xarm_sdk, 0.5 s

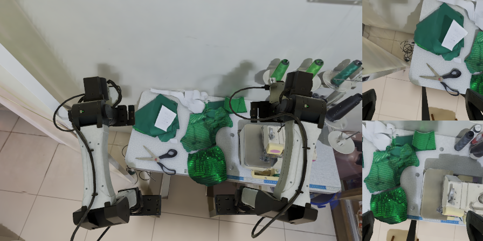R 273 -270 420, 47 -2 -88, 0 -100 2, 98. L 270 255 401, 44 2 -90, 6 -100 0, 98. Camera -81 30 1048, 46 0 -89, -1 -100 0
right.set_servo_cartesian([272.9, -270.2, 419.8, 178.9, -27.7, 0.4])
right.set_gripper_position(850)
left.set_servo_cartesian([270.0, 254.8, 400.7, 179.9, -26.4, 3.4])
left.set_gripper_position(850)

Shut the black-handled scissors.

left.set_servo_cartesian([247.8, 206.0, 262.6, 180.2, -15.8, 35.6])
